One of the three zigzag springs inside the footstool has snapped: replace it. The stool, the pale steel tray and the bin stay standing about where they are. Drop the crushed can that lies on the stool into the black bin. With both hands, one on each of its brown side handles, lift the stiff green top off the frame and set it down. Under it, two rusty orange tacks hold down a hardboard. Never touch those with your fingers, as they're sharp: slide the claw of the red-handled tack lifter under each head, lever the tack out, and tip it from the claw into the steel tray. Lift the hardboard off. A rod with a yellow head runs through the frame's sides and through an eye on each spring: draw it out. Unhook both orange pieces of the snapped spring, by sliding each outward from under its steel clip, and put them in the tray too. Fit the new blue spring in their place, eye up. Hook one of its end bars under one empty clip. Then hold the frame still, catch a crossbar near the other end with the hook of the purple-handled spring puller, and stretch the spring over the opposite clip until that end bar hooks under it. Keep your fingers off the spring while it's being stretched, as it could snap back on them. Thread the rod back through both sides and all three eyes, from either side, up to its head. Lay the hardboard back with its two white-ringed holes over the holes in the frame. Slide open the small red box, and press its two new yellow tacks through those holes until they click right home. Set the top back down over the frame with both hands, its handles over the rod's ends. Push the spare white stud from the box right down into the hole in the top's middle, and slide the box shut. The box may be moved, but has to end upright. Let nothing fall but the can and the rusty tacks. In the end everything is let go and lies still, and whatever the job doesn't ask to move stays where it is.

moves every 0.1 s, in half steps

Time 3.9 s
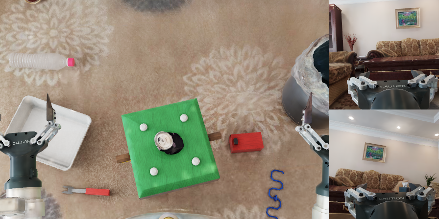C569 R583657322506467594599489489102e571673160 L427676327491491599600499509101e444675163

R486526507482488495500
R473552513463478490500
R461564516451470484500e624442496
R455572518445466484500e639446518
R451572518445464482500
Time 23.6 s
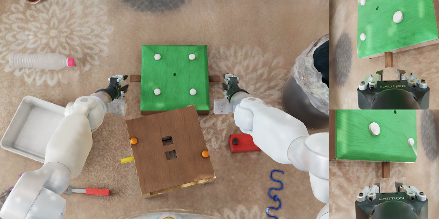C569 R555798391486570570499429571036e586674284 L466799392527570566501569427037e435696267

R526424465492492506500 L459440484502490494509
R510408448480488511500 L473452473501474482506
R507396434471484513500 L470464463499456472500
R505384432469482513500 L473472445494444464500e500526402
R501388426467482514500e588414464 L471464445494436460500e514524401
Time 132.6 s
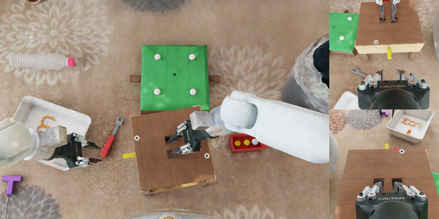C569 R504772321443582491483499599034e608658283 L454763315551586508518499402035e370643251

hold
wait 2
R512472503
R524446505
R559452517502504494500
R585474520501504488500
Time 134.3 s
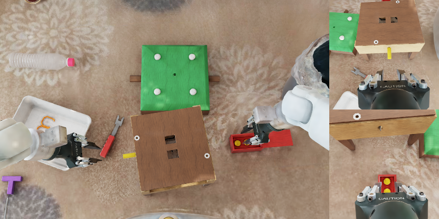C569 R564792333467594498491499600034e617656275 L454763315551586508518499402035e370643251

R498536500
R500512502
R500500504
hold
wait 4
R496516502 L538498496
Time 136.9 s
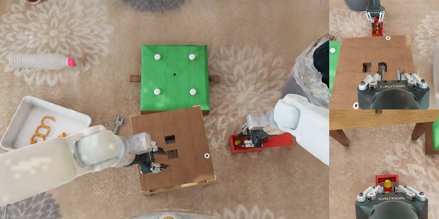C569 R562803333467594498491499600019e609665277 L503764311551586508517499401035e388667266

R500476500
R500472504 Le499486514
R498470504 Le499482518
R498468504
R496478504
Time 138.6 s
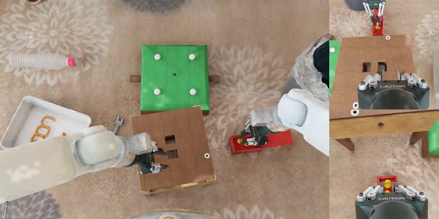C569 R562795332467594498491499600019e615659276 L503764311550586508517499401035e388665268

R484390497502494500490
R467376485500490502490
R449372478500486504490
R447376474502484502490e535458476
R432396463502480502490e521474485
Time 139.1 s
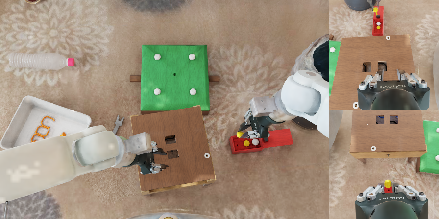C569 R554762328468595495482499598019e625645271 L503764311550586508517499401035e388665268

R418414456502476502490
R407456446500472502490
R401488442500468502490
R424520447498474500490
R446530464500484500490e473532517
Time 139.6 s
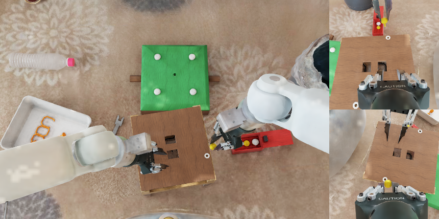C569 R534756316469594488460498592019e622645276 L503764311550586508517499401035e388665268

R477542481500494500490e482534503
R492546490
R504530502
R502512500
R500504498
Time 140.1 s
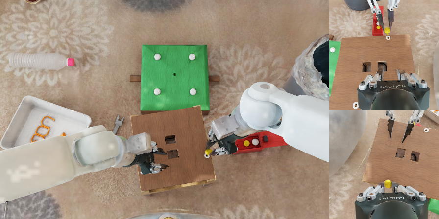C569 R532762315469594488459499591019e620650276 L503764311550586508517499401035e388665268

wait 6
R500506500504498502490
R498510500506498504490
R502510494504500504490
R502508494
R502506496
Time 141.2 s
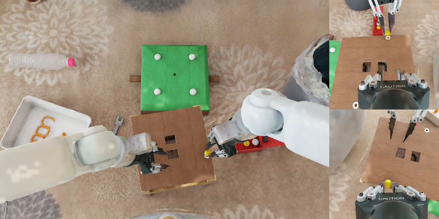C569 R531765315467594491458494591019e621651275 L503764311550586508517499401035e388665268

R500506498
R502506500
R502508500
R502508502
R502508502
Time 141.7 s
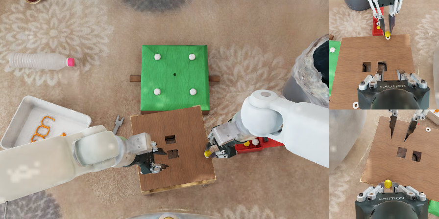C569 R532766314467594491458494591020e620651275 L503764311550586508517499401035e388665268

R502508502
R502508502
R502512502
R502514502
R504514502
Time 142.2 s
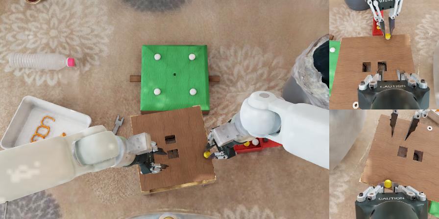C569 R531769314467594490458495591020e619652275 L503764311550586508517499401035e388665268

R500500500
R500500500
hold
hold
R500502502
R502506502
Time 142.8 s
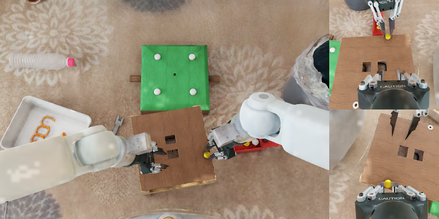C569 R532769314467594491458494591020e619653275 L503764311550586508517499401035e388665268

R502510500
R502510500
R500500500
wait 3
R500504500
R500506500
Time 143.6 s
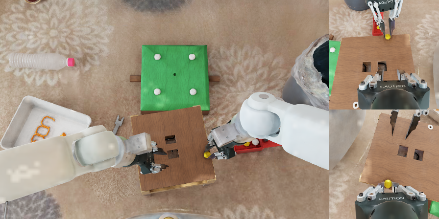C569 R532770314467594491458494591020e619653275 L503764311550586508517499401035e388665268

R500508500
R502512500
R500500500
hold
hold
hold
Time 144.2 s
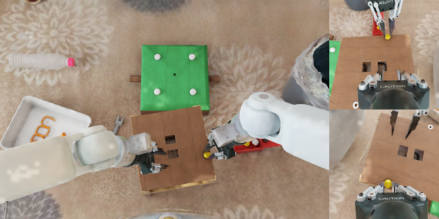C569 R532770314467594491458494591020e619653275 L503764311550586508517499401035e387664268

hold
R500502500500500500514 L462496510
R500502500500500500514 L427492519
R500500500500500500512 L389492533
L378492536
L366500538
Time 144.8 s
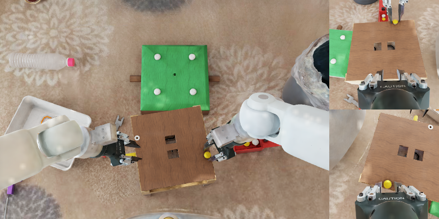C569 R531770314467594491458494591032e619653275 L483762316551586507517498401035e379654263

L370504538
R506474502 L374508536
R510448504 L378512536
R529452521500506500500 L407512528
R545470528500512500500 L431508523e495500484
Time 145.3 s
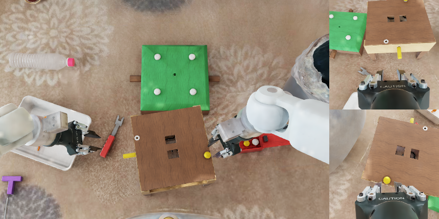C569 R535763316467594491461495592032e622649273 L452764324551586507517499401035e372645256

R580494540498520500500 L470502511e497506488
R603506553498526498500 L488502505
R613536557498528496500
R600558549498524498500e501526482
R590584540496520498500e486542491
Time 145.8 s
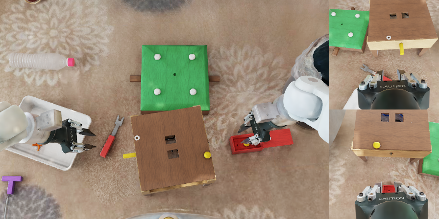C569 R559770328466594496480497598032e625650268 L449764325550586508517499402035e372646255

R578598534496518498500
R561602529498516498500
R555598524498514498500
R531576513500508498500
R514558505
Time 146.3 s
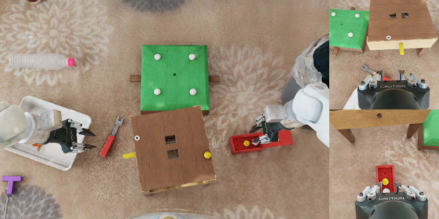C569 R571792334467594498490499600032e618660271 L449764325550586508517499402035e372646255

R502530500
R502510498
hold
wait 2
R498516498500496502500
R496532494500492502500
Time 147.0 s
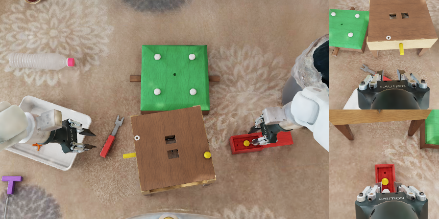C569 R571796334466594498488498599032e615663272 L450764325550586508517499402035e372646255

R496540490
R498534494
R500530498
R498526498
R498516496
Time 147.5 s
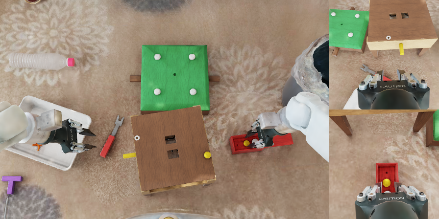C569 R570803333467594497487498599032e610667274 L450764325550586508517499402035e372646255

R500506498
R500502500500498500468
R498502498500498500468
R496500498500500500479
R498500500500500500481
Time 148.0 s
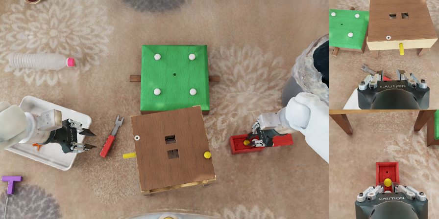C569 R570804333467594497487499599019e610667274 L450764325550586508517499402035e372646255

R498500500500500500481
R498500500500500500481
R498492500
R498482500
R500474500
R500472502
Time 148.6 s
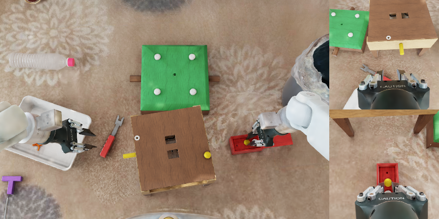C569 R570801333467594497487499599019e612666273 L450764325550586508517499402035e372646255

R500472502
R500470504
R500482504
R500492504
hold
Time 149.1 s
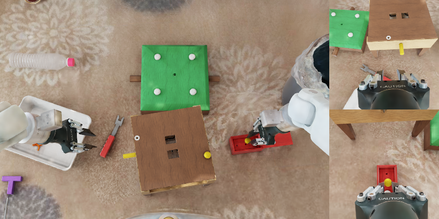C569 R570797333467594497486499599019e614663272 L450764325550586508517499402035e372646255

hold
hold
R504498502
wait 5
R498462500
R494422500
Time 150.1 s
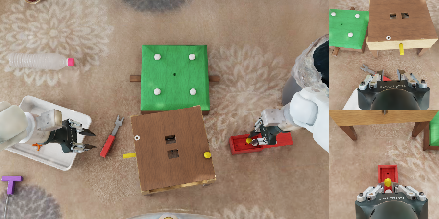C569 R571792332468595496487499599019e617661272 L450764325550586508517499402035e372646255

R462396504500496502490
R426392499500492502490
R400394499502488502490
R396396497502488502490
R390406495502488502490e495494514
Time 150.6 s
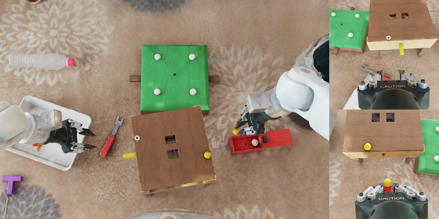C569 R553766332469595495482500598019e621651273 L450764325550586508517499402035e372646255

R388412495502488502490e483502521
R369434492500486504490
R364450494500486504490
R360476494500486502490
R362494492500486500490
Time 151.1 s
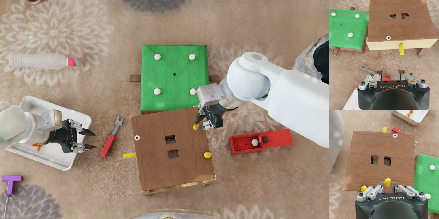C569 R520753331468594491471499596019e610654283 L450764325550586508517499402035e372646255

R361506490500486500490
R366508494500486500490e402540545
R370508496500486500490e398538539
R370508494500488500490
R406520496500492500490
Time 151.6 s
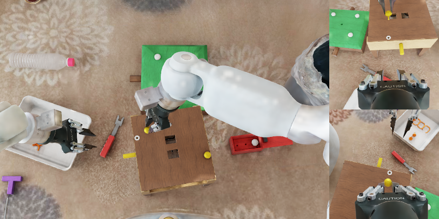C569 R486754329469594487460499592019e586662294 L450764325550586508517499401035e372646255

R434532497
R474546501
R490550496500498500490
R504534500
R500514498
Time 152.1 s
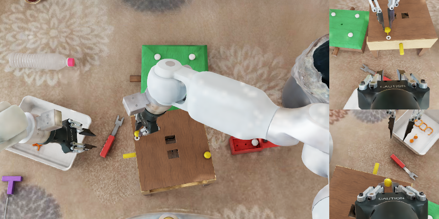C569 R480762329469594487459499591019e578666295 L450764325550586508517499401035e372646255

R496502500
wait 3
R496506498
R496510496
R498512494
R500512496
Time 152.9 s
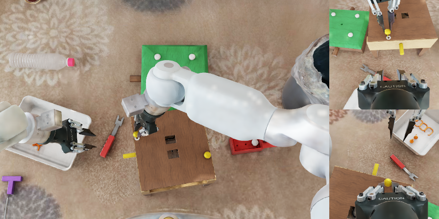C569 R480764329469594487459499591019e577666295 L450764325550586508517499401035e372646255

R500510498
R500510498
R500508498
R502510498
R504512498
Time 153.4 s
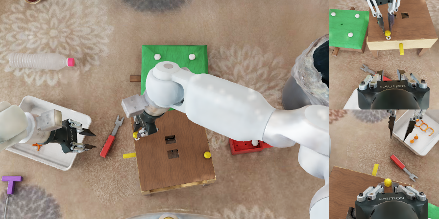C569 R479765329469594487458498591019e577667295 L450764325550586508517499401035e372646255

R500500500
R500500500
hold
hold
R500490498
R500482496
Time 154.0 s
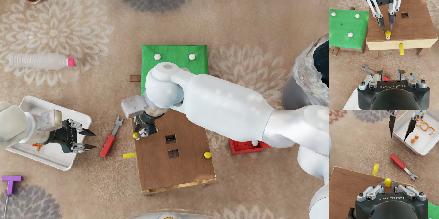C569 R479765328469594487459499591019e577667295 L450764325550586508517499401035e372646255

R500484498
R502494500
hold
hold
hold
hold
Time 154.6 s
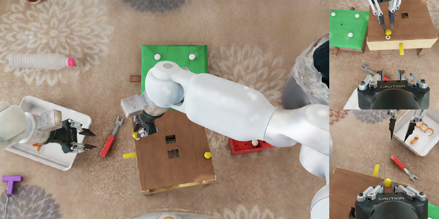C569 R479763328469594487459499591019e577666295 L450764325550586508517499401035e372646255

R504502502498500496490
R506506504498500492490
R502510506500500492490
R502510502500500494490
R504510502
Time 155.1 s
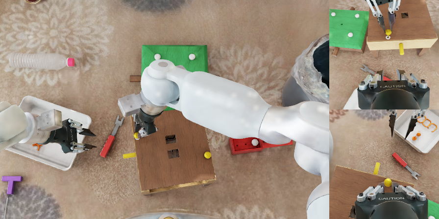C569 R480765328473595486459502591019e574666296 L450764325550586508517499401035e372646255

R502508502
R500510502
R500500500
hold
hold
